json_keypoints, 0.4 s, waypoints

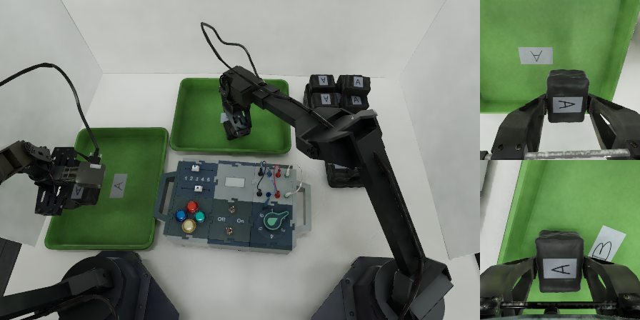R 450 34 53, -1 1 -100, 95 33 0, 53. L 215 409 127, 3 2 -100, -100 -1 -3, 52. Camera -3 0 746, 44 3 -90, 1 -100 -2
{"right": {"points": [451.3, 32.6, 173.3, 416.0, 21.8, 53.5, 484.8, 45.6, 53.2]}, "left": {"points": [211.6, 406.4, 247.2, 178.8, 408.5, 126.3, 251.1, 409.0, 128.3]}}

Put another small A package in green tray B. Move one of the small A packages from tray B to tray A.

{"right": {"points": [447.5, 38.9, 151.8, 420.8, 30.7, 31.9, 472.7, 48.9, 31.8]}, "left": {"points": [163.7, 459.1, 203.9, 136.6, 460.1, 83.8, 191.5, 460.4, 83.9]}}
